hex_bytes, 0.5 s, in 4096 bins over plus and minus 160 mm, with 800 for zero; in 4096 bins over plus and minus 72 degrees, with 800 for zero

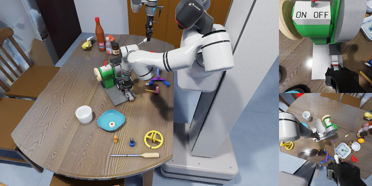R 42 484 918, -7 100 3, -18 -4 98, 16. L -93 764 781, -10 98 19, 86 -1 51, 26. Camera 807, -1 71 70, 100 1 0

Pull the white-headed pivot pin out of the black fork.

800800800800800800FFF7F683D7FC7DE7F2832ACB
